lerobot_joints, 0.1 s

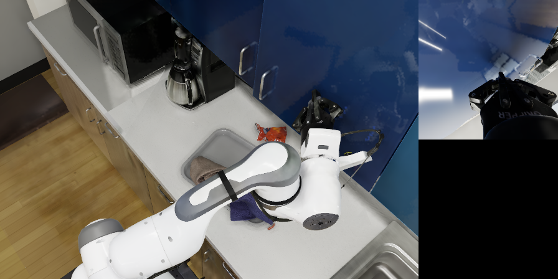R joints 18 -26 -35 -105 67 119 -128, 546 -69 779, 72 69 -7, -52 48 -70, 0. Camera -109 -461 1658, 35 43 -83, 77 -63 0
{"j1.pos": 17.7, "j2.pos": -25.7, "j3.pos": -35.1, "j4.pos": -104.6, "j5.pos": 67.4, "j6.pos": 118.7, "j7.pos": -127.8, "grip.pos": 0}

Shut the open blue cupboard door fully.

{"j1.pos": 18.1, "j2.pos": -24.1, "j3.pos": -35.5, "j4.pos": -103.3, "j5.pos": 67.8, "j6.pos": 119.1, "j7.pos": -128.2, "grip.pos": 0}
